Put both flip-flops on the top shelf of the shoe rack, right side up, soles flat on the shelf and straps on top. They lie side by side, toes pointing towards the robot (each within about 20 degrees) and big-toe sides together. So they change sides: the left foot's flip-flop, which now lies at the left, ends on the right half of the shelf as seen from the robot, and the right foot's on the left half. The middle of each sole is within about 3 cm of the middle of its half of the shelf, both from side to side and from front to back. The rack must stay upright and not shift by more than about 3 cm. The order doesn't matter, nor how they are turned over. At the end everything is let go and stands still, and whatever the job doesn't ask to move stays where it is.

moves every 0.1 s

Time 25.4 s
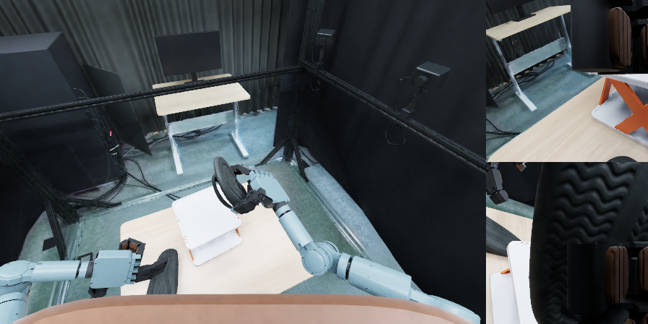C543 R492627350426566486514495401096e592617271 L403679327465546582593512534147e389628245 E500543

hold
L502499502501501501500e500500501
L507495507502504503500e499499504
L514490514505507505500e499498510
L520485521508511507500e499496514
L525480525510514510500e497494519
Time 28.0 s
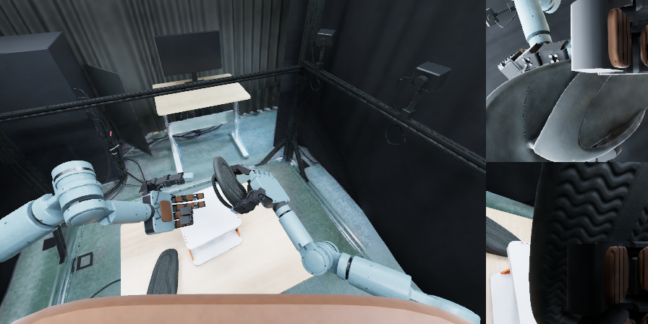C543 R492627350426566486514495401096e592617271 L465618347593468518528594519147e372592289 E500543

hold
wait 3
L504499499500500500481
L508498498500500499481
L509498498501500499483
L509498498501500500484
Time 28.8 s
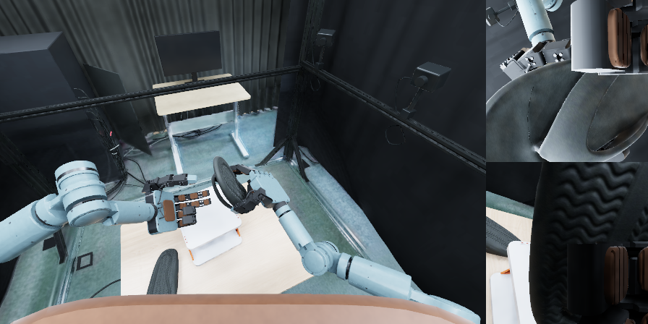C543 R492627350426566486514495401096e592617271 L468617347593468518529594520111e374593290 E500543

L510498498500500499481
L509498498500500499484
L509497499
L510496501
L507498501
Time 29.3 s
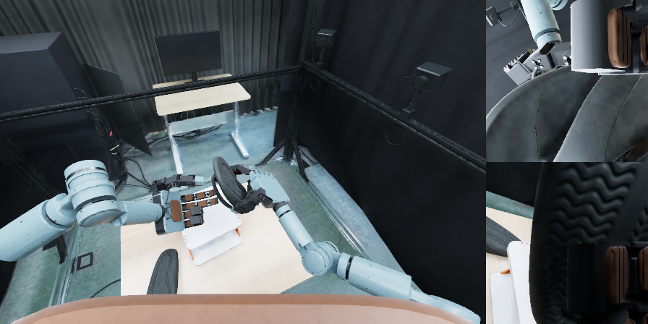C543 R492627350426566486514495401096e592617271 L473616346593467518529593520091e379593291 E500543

L506498500
L507497500
L506497500
L506498500
L506498501
